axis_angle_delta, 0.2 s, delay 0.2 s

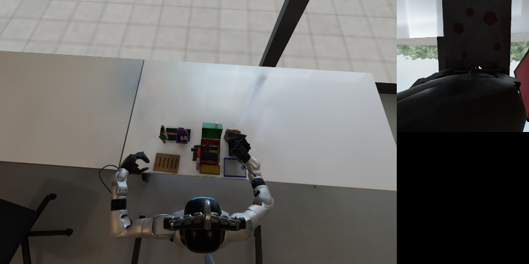R 418 -192 179, 95 -17 -27, 18 98 2, 19, tips -29 69 133, -27 92 125, -56 38 53. L 259 265 184, 3 -87 -49, 100 4 -1, 21, tips 29 68 127, 29 96 124, 58 42 50. Camera 26 15 1137, 40 1 -92, 3 -100 0

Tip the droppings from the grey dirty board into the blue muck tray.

right position: 1.1 -0.2 -0.7; rotation: 0.03 0.89 -0.45 0.4; gripper: 0.0; index: 0.0 0.0 0.0; middle: 0.0 0.0 0.0
left position: 0.0 0.0 0.0; rotation: -0.48 -0.55 0.68 0.1; gripper: 2.7; thumb: 0.0 0.1 0.0; index: 0.0 -0.1 0.0
